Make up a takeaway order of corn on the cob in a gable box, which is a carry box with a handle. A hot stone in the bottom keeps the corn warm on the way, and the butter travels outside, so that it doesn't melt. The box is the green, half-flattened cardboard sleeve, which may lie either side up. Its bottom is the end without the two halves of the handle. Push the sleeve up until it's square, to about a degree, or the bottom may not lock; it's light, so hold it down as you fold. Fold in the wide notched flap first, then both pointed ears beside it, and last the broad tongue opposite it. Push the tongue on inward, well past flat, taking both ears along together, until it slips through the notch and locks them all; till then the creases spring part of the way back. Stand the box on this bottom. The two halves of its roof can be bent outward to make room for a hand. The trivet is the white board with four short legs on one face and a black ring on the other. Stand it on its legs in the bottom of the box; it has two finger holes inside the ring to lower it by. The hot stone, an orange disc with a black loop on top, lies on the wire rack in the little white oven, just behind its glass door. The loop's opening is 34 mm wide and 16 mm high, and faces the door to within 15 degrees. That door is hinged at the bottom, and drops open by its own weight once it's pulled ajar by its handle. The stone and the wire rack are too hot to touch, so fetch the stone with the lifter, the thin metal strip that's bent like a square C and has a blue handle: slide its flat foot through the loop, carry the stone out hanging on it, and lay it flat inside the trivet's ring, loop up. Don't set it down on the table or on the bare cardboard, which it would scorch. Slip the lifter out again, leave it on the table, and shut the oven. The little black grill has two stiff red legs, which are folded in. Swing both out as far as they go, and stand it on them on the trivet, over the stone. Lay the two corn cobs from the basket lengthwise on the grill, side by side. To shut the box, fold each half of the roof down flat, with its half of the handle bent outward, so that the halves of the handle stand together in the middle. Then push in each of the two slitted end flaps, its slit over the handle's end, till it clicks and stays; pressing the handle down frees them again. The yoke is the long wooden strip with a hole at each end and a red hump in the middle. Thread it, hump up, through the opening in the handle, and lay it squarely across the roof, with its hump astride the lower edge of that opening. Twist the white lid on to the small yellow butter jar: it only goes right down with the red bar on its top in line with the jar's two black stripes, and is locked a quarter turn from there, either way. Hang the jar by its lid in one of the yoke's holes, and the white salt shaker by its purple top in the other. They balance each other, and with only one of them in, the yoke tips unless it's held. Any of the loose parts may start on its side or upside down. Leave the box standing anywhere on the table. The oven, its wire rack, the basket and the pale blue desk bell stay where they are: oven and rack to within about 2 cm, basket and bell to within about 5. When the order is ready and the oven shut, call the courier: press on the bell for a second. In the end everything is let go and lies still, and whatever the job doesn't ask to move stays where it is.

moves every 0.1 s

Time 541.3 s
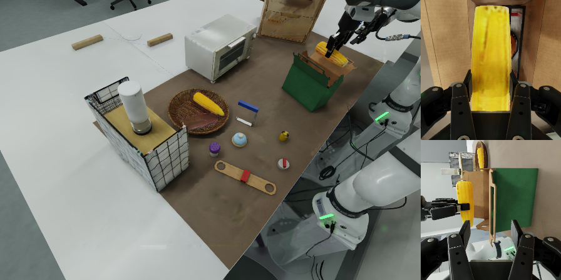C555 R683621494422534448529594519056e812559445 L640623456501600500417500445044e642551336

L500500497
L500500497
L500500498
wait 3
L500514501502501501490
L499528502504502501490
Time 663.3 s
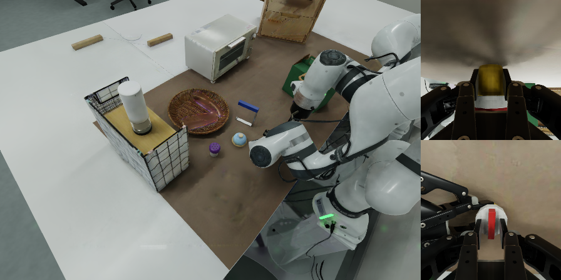C555 R591667379501600500565499576026e698594431 L590678379554556563424500565032e630549315

hold
hold
hold
R499500500500501500474
R499500500500501500474
R499500500500501500476
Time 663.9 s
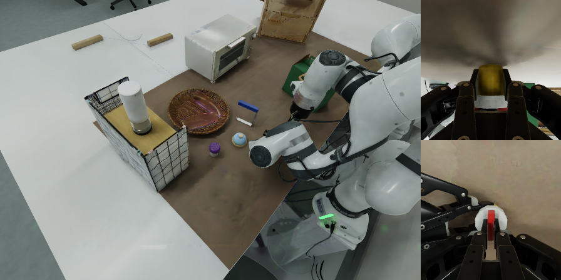C555 R591668379500600500565499576009e698594431 L590678379554556563424500565032e630549315

R499500500500500500491
R499500500500500500492
R499500500500500500492
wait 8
R499501499
R499502499
R499502499499482500492
R499502499499464500492
R499502500499450500492
R500503500499443499492
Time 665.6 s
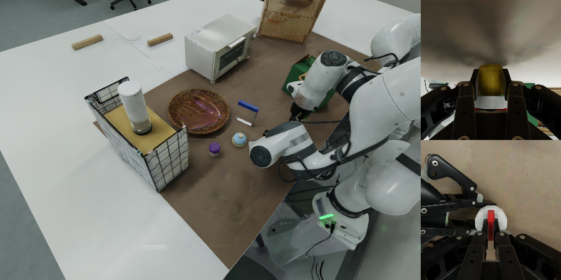C555 R590668379500600501538499593009e698594432 L590677379554556563424500565032e630549315

R499502500499440499492
R500502500499438499492
R500501499499437499492
R500501499499437499492
R500501499499438498492
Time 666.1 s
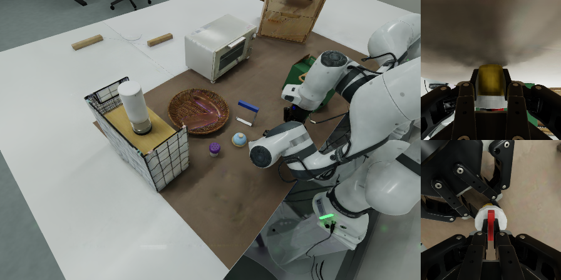C555 R590668379499600502462498593009e697595434 L590678379553556563424500565032e630549315

R500501499499438498492
R500501498498455498491
R500501498498473498492
R500501498498487499492
R500501498498493499492
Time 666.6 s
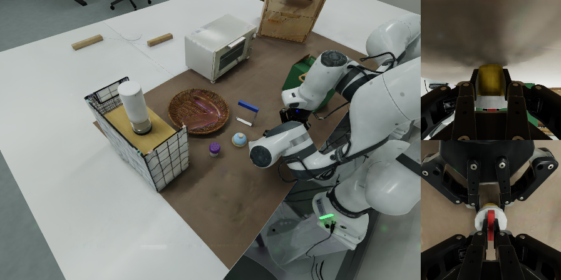C555 R590668379499600501427498568009e697595435 L590678379554556563424500565032e630549315

R500501498498496499492
R500501498498497499492
R500501498498497499492
R500501498498497499492
R500501498499497499492
R500501498499498499492
R500501498
R500501498
R500501498
R500501498
R500501497
R500501497
R500501497 L500500500500500500528
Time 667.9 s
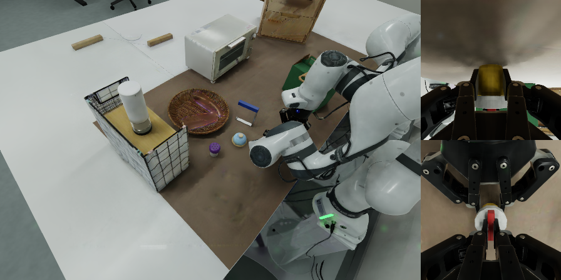C555 R591668380499600502426498567009e697595435 L590678379554556563424500565032e630549315

R500501497498498499492 L500500500500500500528
R499501497498498499492 L500500500500500500528
R499501497 L499500500500500500522
R499502498 L496499499500499500508
R499502498 L496499499
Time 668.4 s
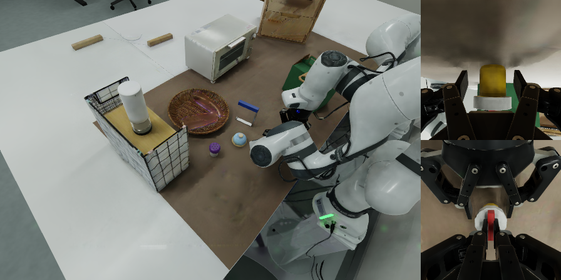C555 R591668379499600501426499567009e697595435 L592678379554556562424500566059e630549315

R499501498 L495499499
R499501498 L495499499
R499501498 L495499499
R499501498 L495499499
R499501498 L495499499
R499501499 L495499499
L496499499
L496499499
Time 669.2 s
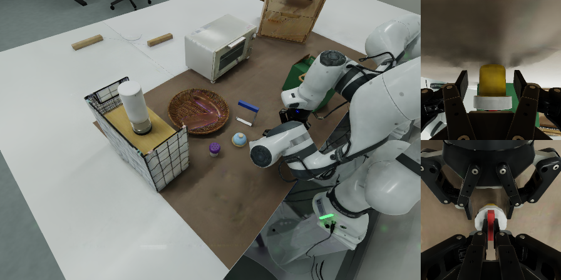C555 R590668379500600500425499566009e697596435 L591678379554556563424500565059e630549315

L489489492
L482478484
L476468477500500501500
L480470479
R501486499 L475473481498502504500
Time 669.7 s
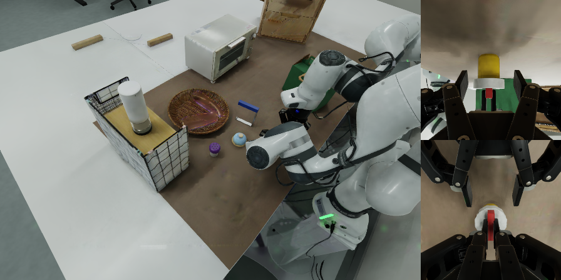C555 R590668379500600500425500566009e696596435 L585671374553557563424499565059e633548312

R501471499 L471477483496505506500
R500457499 L465478484494507508500
R500464497 L473484488495505506500
R502461499 L471488490494506507500
R505459501500502500492 L470492490493507508500
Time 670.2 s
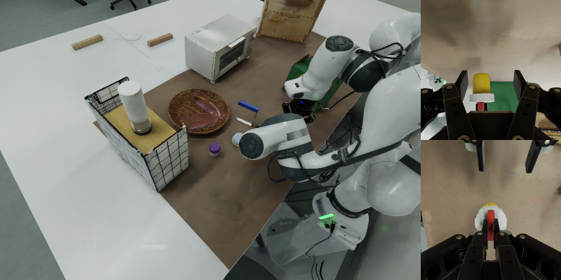C555 R590657380500600500425500566009e697596433 L574665369550566556428496569059e635548310

R507453504 L465493490491508510500
R514453512500506500492 L460494492490508512500
R520457519500509500492 L458496493489509513500
R527462527500511500492 L457498494489509513500
R533468534501513499492 L456500495488509513510
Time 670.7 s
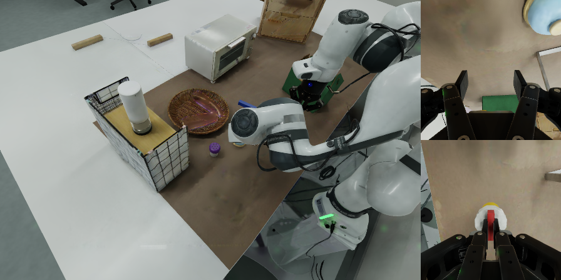C555 R593642385500600498429502571009e700589436 L561661365542579544435493576059e634548311

R537472538502515500492 L455501495488509512510
R538476539502515500492 L455502495488509512510
R532485529503512501492 L467504498491507508500
R533487529503512501492 L467504498491507509500
R533487529502514501492 L464503497491507510500
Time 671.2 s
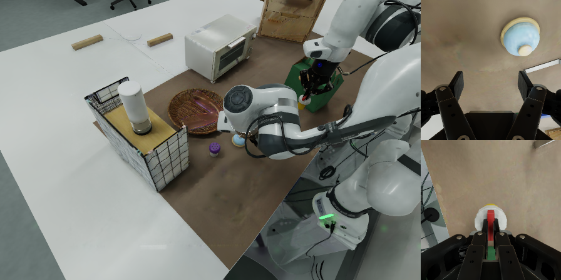C555 R600633396501600498438502579009e708575446 L549659362534588533442493581069e632549313

R535483533502515501492 L459502496490508512500
R529486528502512502492 L468502499492506508500
R529485530502513502492 L467502499492507508500
R531484530502514502492 L464502498491507510500
R533482534501516502492 L458502497489508512500
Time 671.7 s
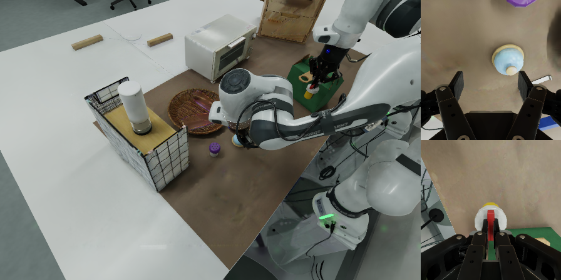C555 R609626407502600499450502587009e719564451 L536657359523595521450493586069e629549315

R527486527501513502492 L468503500491507508500
R528485529502513502492 L467502500491507508500
R530485529502514502492 L464503499491507509500
R532483533501516502492 L458502497490508511500
R526487527501513503492 L468503500492506508500
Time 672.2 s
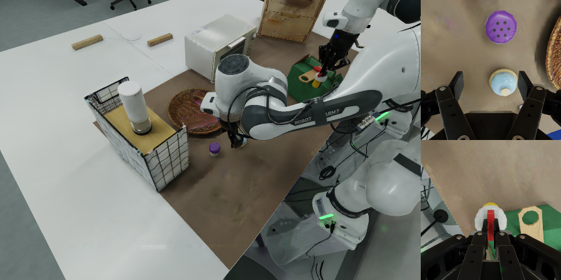C555 R617619417502600499461502592009e730557452 L525655357511599510458496591069e626550318

R527485530502514503492 L469507500492506508500
R529484532502515503492 L469511500492506508500
R531482536501516502492 L466513499491507509500
R525486529501514502492 L474512501493505506500
R528486531501514502492 L482518503495504504500
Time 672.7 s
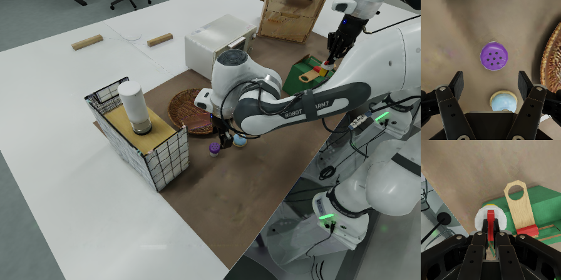C555 R624613427501600499473501596009e741552451 L516656355501600502464499593069e623550320

R531486533501515501492 L489524504497502502500
R535484537501517501492 L492530503497502501500
R529487530501514501492 L495526503
R531490531501515501492 L497520503
R534494533501516501492 L498513503
